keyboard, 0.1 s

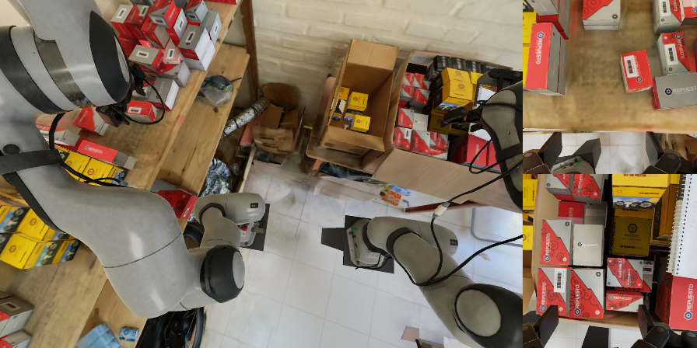R 601 644 328, 4 99 16, 97 0 -24, 86. L -375 448 314, -32 94 9, 32 1 95, 89. Camera 1054, -7 96 27, 100 7 0

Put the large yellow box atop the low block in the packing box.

L> a12 r1 s8
